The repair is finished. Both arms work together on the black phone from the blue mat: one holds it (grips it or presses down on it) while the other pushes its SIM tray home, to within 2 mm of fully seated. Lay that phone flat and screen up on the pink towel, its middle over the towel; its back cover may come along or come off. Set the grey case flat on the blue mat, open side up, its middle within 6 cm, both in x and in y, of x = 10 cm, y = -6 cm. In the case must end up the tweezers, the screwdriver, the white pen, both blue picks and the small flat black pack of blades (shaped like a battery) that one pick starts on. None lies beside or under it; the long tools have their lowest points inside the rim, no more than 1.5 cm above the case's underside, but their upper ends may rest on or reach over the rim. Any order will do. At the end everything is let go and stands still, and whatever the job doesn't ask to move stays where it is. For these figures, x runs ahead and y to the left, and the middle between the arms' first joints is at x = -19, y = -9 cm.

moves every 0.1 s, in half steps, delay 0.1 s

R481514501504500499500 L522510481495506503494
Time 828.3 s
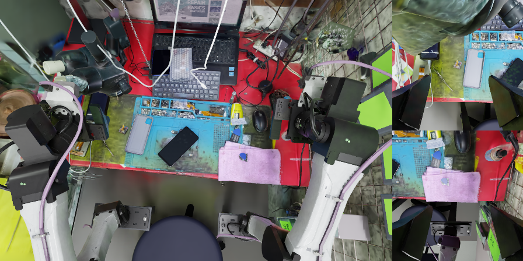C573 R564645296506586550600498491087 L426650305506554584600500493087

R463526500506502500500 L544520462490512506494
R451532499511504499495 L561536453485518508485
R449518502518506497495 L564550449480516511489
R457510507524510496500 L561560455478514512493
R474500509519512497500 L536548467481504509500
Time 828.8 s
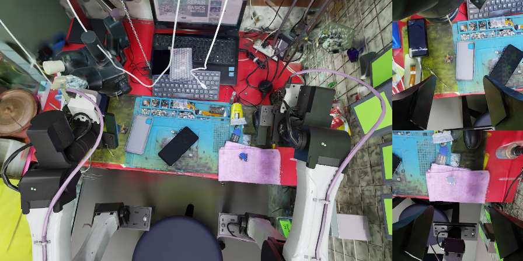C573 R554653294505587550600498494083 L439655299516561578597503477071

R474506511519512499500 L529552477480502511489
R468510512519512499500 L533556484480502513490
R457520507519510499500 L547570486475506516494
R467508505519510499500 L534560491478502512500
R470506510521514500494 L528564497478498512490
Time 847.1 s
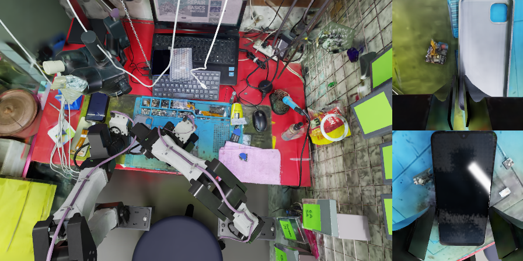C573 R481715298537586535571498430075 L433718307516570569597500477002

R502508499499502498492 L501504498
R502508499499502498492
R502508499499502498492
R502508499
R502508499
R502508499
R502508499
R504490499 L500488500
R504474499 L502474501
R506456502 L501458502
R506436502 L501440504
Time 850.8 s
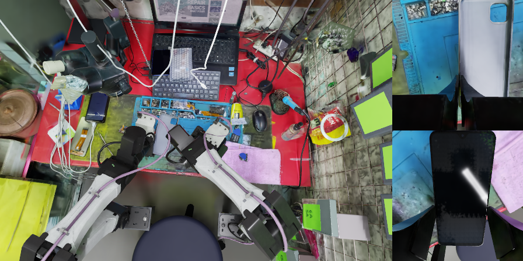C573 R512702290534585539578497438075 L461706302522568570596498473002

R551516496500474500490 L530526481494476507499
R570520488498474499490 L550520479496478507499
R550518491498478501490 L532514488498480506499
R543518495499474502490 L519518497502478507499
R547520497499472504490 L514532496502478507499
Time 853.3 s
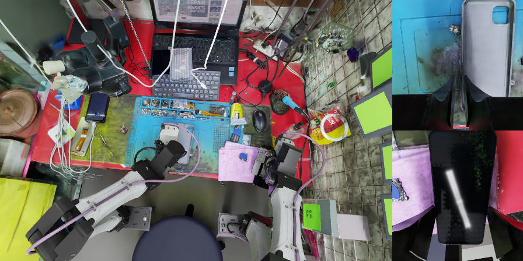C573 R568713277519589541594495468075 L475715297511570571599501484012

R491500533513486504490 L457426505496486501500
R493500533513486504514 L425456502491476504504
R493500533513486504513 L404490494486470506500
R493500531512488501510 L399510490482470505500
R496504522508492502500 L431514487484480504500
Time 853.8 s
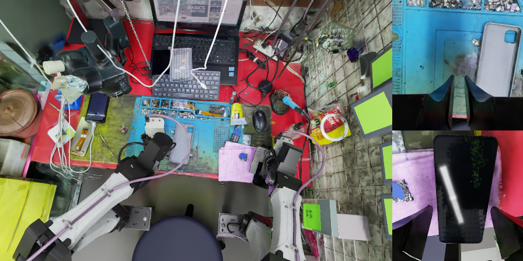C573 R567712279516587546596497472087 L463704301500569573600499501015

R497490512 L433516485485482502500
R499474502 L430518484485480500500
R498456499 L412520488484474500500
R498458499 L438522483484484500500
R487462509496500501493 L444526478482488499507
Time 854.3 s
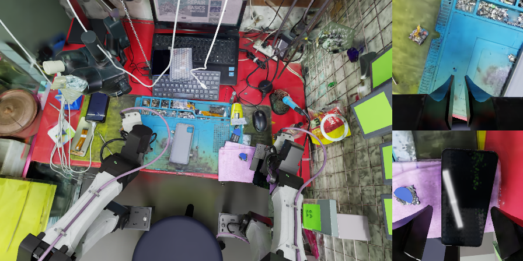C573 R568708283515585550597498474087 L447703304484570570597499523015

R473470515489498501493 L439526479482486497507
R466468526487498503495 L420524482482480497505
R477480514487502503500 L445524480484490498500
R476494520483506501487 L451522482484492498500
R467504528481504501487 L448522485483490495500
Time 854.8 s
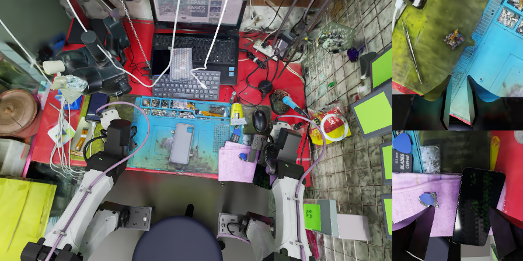C573 R563703290510586550598499481075 L434704304474572564592498539022

R455504550479502500492 L429522486483484495500
R469500535484506498500 L449520488485490496500
R473498536487508496487 L458522494485494496506
R470500539485506496487 L456522500487494494506
R463502552482502497492 L443522505487488494500
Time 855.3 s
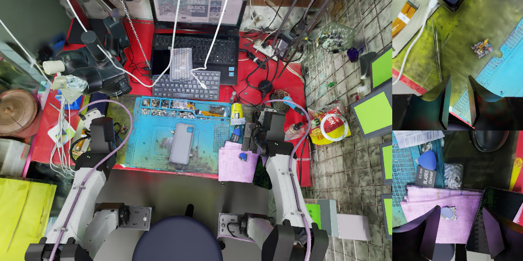C573 R553703302505590544599500488055 L419707302464576554584501554028

R473504536484504498500 L459512511493494494500
R475510528484506498490 L478514519497504495500
R477514523483506495490 L490520522501510496500
R473516528483504495494 L492526521501510496500
R478516521483506495500 L494528515501510496500
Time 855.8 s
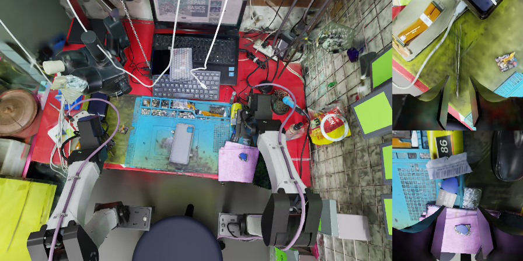C573 R546705314502592540600500494045 L411710303461578549580502560028

R488512507485508494500 L500528508499510496500
R496516499487510494500 L505528504497510495500
R498520493487510494500 L510524501495510495500
R500522492489510495500 L511522499495510495500
R499522496490508493500 L511522497493510494500
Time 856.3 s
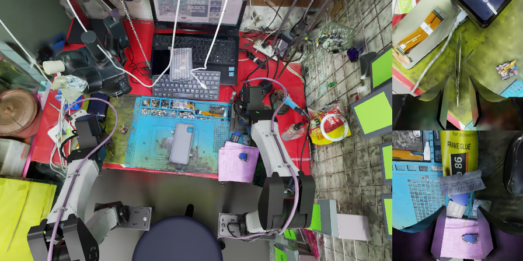C573 R543708317501593537600501494045 L410711305460576551580501560028

R501518498493508494500 L511522497493510494500
R499520502493508494500 L509520496495508495500
R500518506496508493500 L507514496497506497500
R501514504496508493500 L502506499
R503508503498508493500
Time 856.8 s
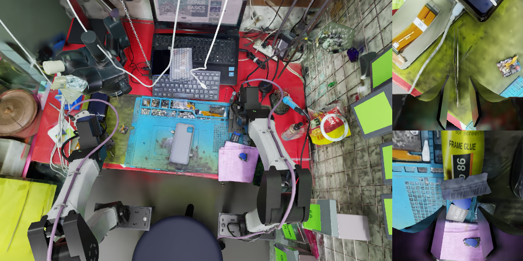C573 R542711317501594534600500495045 L411713304464579550582501557028

R505504504498510493500
R506502502498510493500
R506502502498510493500
R506504500497508495500
R504502499497508495500
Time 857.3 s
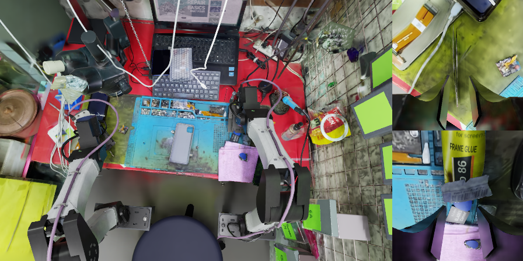C573 R542711318503594535600499493045 L411714304465579551583501556028

R505502497497506497500
R503502497
R502502494
R500502492
R500502492
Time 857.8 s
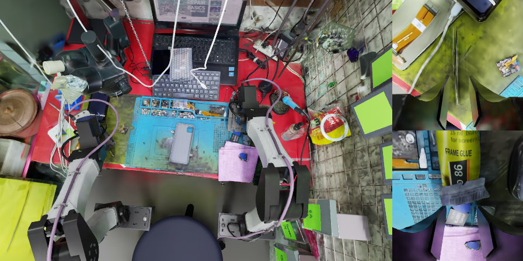C573 R542711318506594535599498490045 L411714304465579551583501556028

R500502494
R500502494
hold
hold
hold
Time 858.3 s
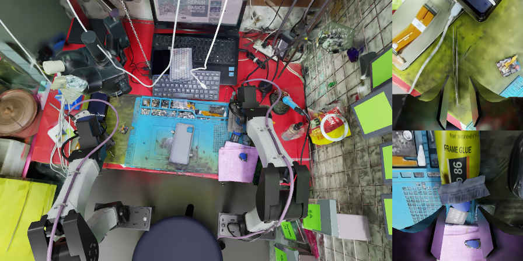C573 R542711318506594533599498490045 L411714304465579551583501556028

hold
R499510498 L499512496500496500500
R499522498 L500524492500492500500
R499532496 L499536489500490500500
R499542496 L499538489502488501500
R499536496 L499522498504490501500
R499526498 L497506503506492502500
R500500500500500500500 L500500500500500500500
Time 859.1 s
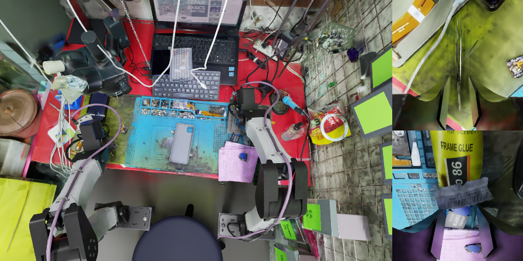C573 R542715317506595532599497490045 L411719302464580548581501558028

R500500500
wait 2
R500506500502500501500 L500502500502496501500
R498510499504498501500 L500506500504492501500
R498510501 L500506500502492501500
R500510500 L500506500502494501500
R498510499 L499504498
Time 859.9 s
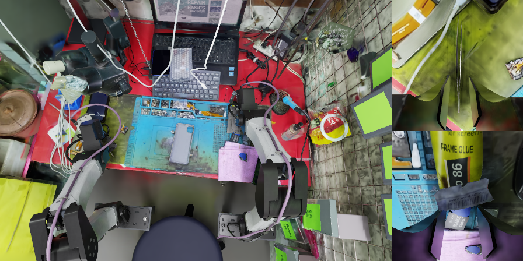C573 R542715317506594532599497490045 L411719302463579549580501560028

R499512498 L501506498
R499512498502498501474 L501506498500496500472
R499512498502498501474 L501506498500496500473
R501508498502498501484 L501504496500496500488
R501508496500498500492 L500504494
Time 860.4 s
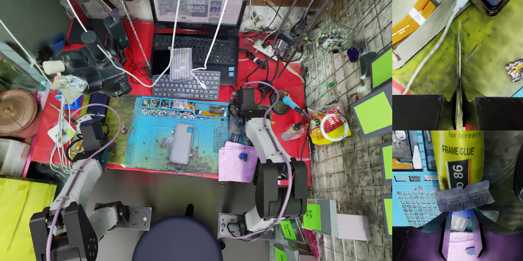C573 R542715317505594533599498490028 L411719303463579549579500561004

R501508496500500500492 L500504494
R501508496500500500492 L500504494
R501508496 L502504494
R501508496 L502504494
R501508496 L502504494
R501508496 L502504494
R501492498 L501486496
R502476501 L499466496
R501456502 L499444498
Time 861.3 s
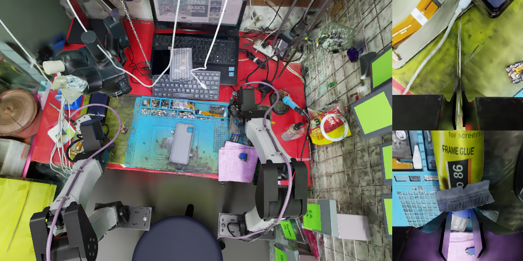C573 R542715317505594534599498490028 L410719303462578549579500562004

R500436506 L497420503
R501436511 L496424515
R502448509 L495438519508502502497
R502462501 L496458513
R502466499 L497464512
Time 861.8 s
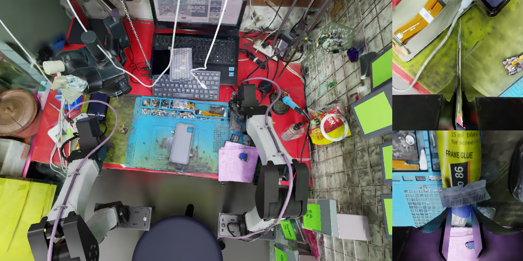C573 R542712318505594532599498490028 L411714301462581545579502562004

R502466501 L497462518508502502497
R501466504 L496460522510502503497
R500468506 L496464522510502503497
R500474506 L497474518508502502497
R501486504 L498488508
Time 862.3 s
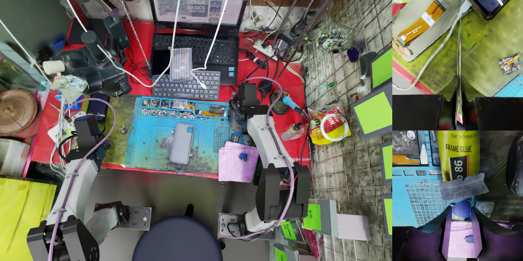C573 R542708318505594534599498490028 L410710303462579548579500562004

hold
hold
hold
hold
hold
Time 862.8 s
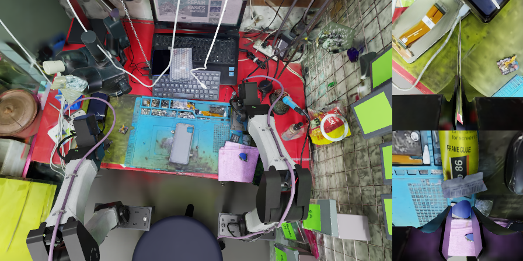C573 R542707318505594533599498490028 L410709303462579548579501561004

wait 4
R477504487
R452504472
R431504458
R421506447
R426508446501508498490
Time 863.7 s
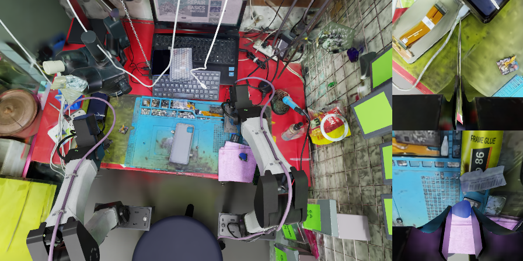C573 R532706314503594534600498496028 L410709303462579548579501561004

R429510449499510498490
R431512451499512498490
R430512453499514498490
R459512461499514498490
R458512465497514497490
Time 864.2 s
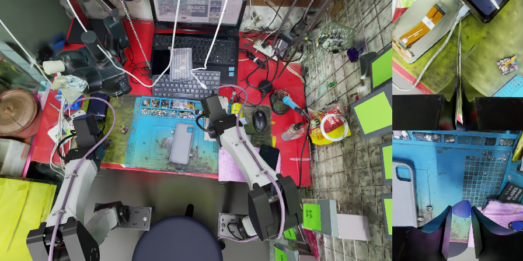C573 R515706308502593536600499498028 L410709303462579548579501561004

R451512468497514497490
R436512469497514495490
R450510478497510495490
R448512494497512495490
R445518503495514495490
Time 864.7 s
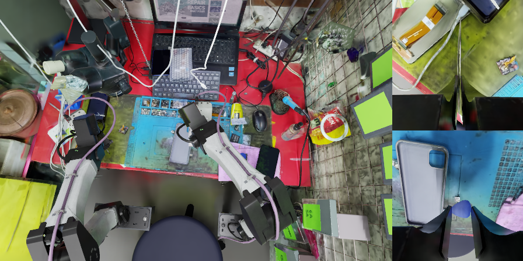C573 R502705304501593537600500497028 L410709303462579548579501561004

R431520508495512495490
R449522498493510494490
R455538496494510492490
R461558497494512492490
R469560500494510492490
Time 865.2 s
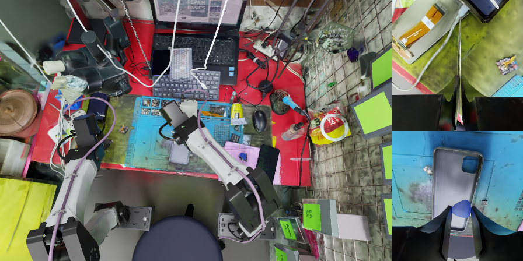C573 R490707306502593536600500495028 L410709303462579548579501561004

R480574497496508493490
R494580500499508496490
R502552507503510497490
R511532499501508496490
R513520497500508494490
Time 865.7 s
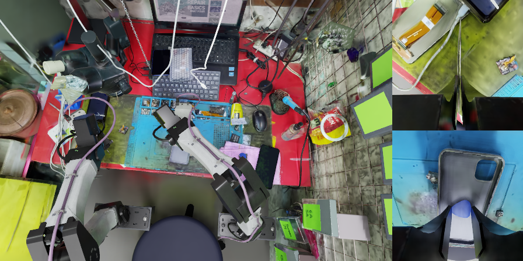C573 R487714306503594534600499495028 L410709303462579548579501561004

R511520497500508494490
R511520497500508494490 L531500500500508500497
R511520497499506496490 L560500502500518500497
R511520497499506496514 L585500501500526500497
R511520497499506496510 L593500495500526500497
R511520497499506496507 L589502486500524500497
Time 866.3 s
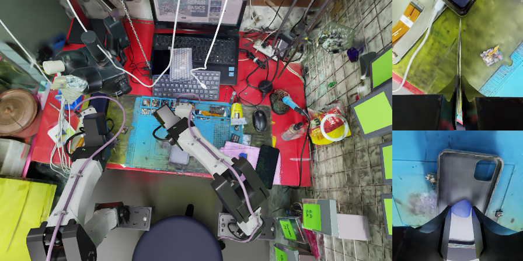C573 R487714306504594535600498494039 L422708306470578555587499548004

R509518496499504496500 L558508479496512501497
R507500496 L553514473493512504497
R502478499 L558516471493514504497
R502462499 L577516472492520506497
R501460498 L555516474493512504497
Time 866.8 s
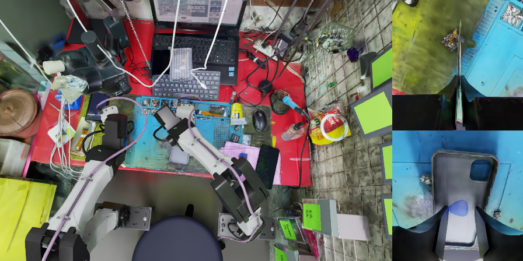C573 R488715306506594534600497492038 L438707306482577561595497532004

R508446502500502500500 L550516477492512506497
R518436503 L555514480494514507497
R526424503501504502500 L572514481494520507497
R522428504 L554510486494514507497
R545436509503508503500 L550506491496512505497
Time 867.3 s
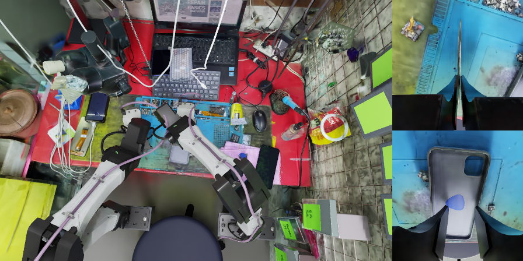C573 R491710305508594533599495490038 L453709304492578562599498516004

R566450510503510503500 L556506493498514506497
R587460510501514502500 L574506490498520506497
R573470500499508502500 L556506493498514506497
R569476497499506502507 L555504497500512506497
R569480497501504502507 L560504500501514504497
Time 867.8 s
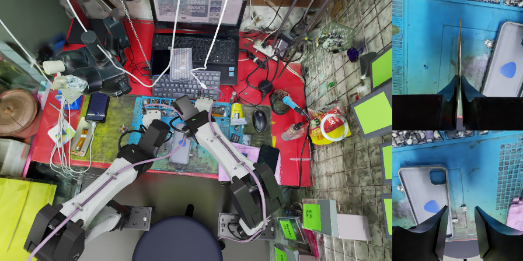C573 R505707309512594533597496477040 L465709303500579561600499502004

R582480498501504502500 L577504499503520505497
R563476503 L558504500503514503497
R559474510505502505500 L552514498503512503497
R557476510505502505500 L549526497503510503497
R571478507505504505500 L558536493503514503497
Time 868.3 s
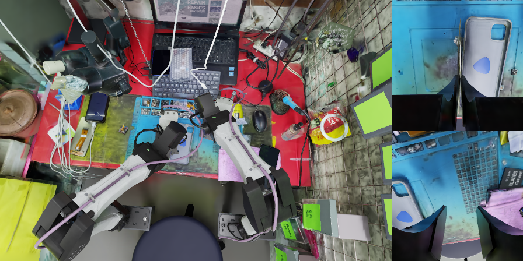C573 R520707308517594530595493468045 L478711302508579560599499488004

R557478506504502507500 L545528496503510503497
R556482507504500507505 L527532501506502502497
R556490509504500507505 L511542505506498500497
R560494509504500507500 L505552504506498502497
R554510509506498508500 L491536502
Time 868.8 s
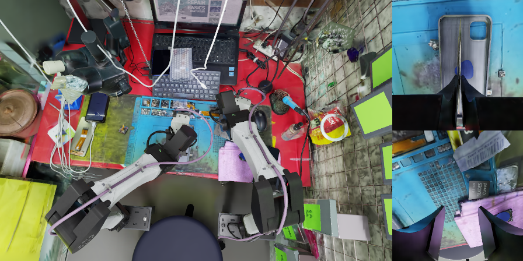C573 R536708309520594527591493459049 L485716303512578561599498483004

R539522511507492506500 L479514500500496506497
R512514510509488507500 L478510498500496506497
R499498512509488507500 L481512493498498506497
R490490514508488508500 L481512493498498506497
R491488510506490508500 L481512493498498506497
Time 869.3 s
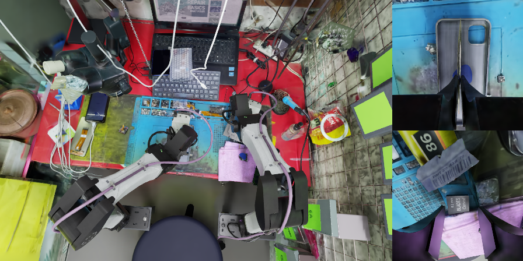C573 R541713310520594528591493458049 L485717303512578562599498483004

R492488506504490507500 L484512491498498506514
R493488504503492505500 L484512491498500506510
R493488502503494505500 L484512491498500506507
R495488503503496503500 L484510491498500506500
R497488503 L486508492498500506500
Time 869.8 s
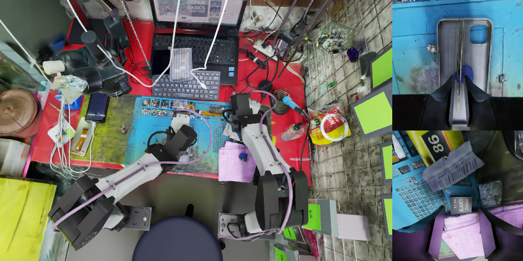C573 R540712310517594529592496461049 L485717303512578562599498483014

R499492502 L486508492498500506500
R499496502 L488508492498498506500
L488488492498498506500
L488472492496498507500
L490462493496500505500
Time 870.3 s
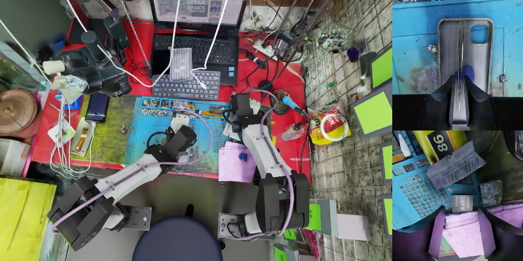C573 R540711310516594530592497462049 L483717302511578562599500484013

L499452498
L510444509
L517442515505500495500
L518446516506498493500
L517448515505498495500
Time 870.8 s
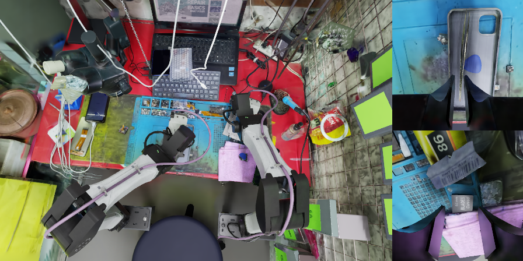C573 R540711310516594530592497462049 L481714300508580559599503483013

L517448513506500493500
L518446516506500493500
L519450514507500491500
L520456516507500491500
L519462514507500491500
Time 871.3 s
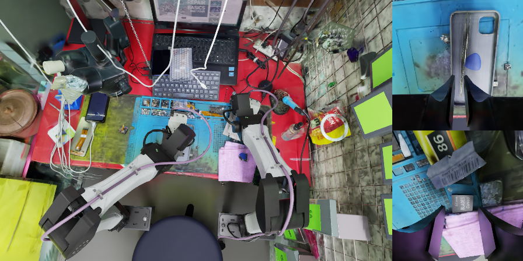C573 R540711310516594530592497462049 L480710300507580559599503483013

L520464516507500491500
L520462516507500491500
L522462517507500491500
L518468516507500491500
L512480508504500495500
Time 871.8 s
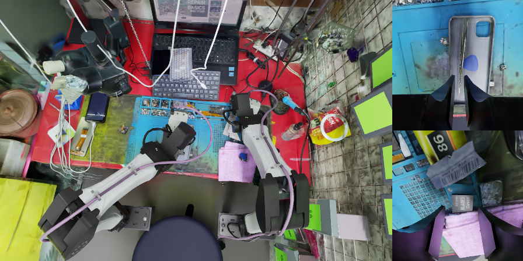C573 R540711310516594530592497462049 L482707302508579561599502483013

L506494500
hold
L504502499
L504502499
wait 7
R502512501 L472502496499494498500
R502522501500502500500 L445502495499490496500
R502530501 L418502487497486495500
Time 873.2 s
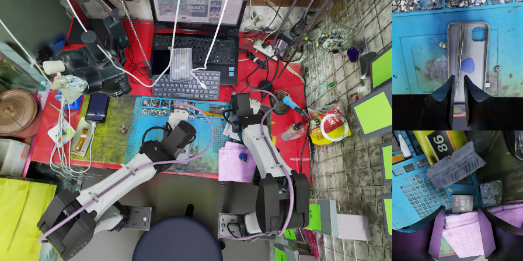C573 R540711311516594531592497462049 L481705303509578562599500486013

R504538495498504499500 L404506479497486495500
R503546490496506501500 L405510475495488495500
R503542488494506500500 L406516472495492496500
R503534488494504500500 L407518470492494498500
R503528488494502500500 L409518468492496498500
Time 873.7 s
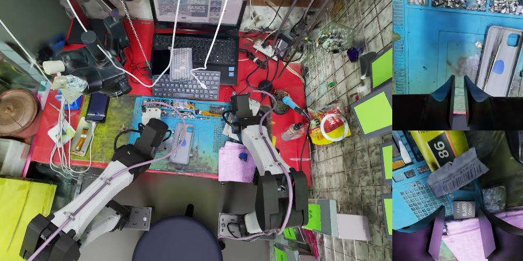C573 R540714312516593533592498460049 L462703303503576565600495501013

R504526487494502500500 L441518473492500500500
R504526485494502500500 L442520471492502500500
R504526485494502500500 L435522471492502498500
R504522487494502500500 L416522468492496498500
R502512494 L442520471492500498500
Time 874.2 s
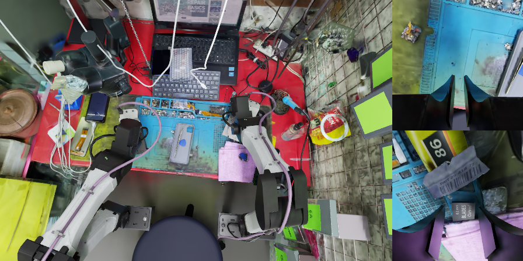C573 R540715311516593532592498460049 L445702302498577564599493512013

R502512494 L450520471492504498500
R502512494 L444522472491504495500
R502512494 L424522468493500494500
R502512494 L452520472495504496500
R502512494496502499474 L460518474495508496504
